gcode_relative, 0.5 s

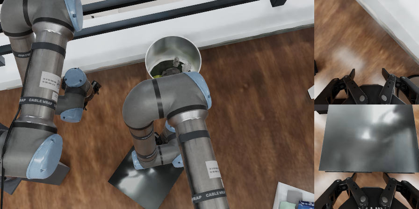R 326 -100 34, -25 3 -97, 8 100 1, 87. L 350 290 127, 0 -1 -100, 100 -9 0, 88. Camera 121 -185 1597, 24 13 -96, 49 -87 0

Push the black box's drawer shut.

T1 G91 G1 X0.5 Y0.0 Z1.0 A0.0 B0.0 C0.0 S87.2
T2 G91 G1 X0.0 Y0.0 Z0.0 A0.0 B0.0 C0.0 S87.5
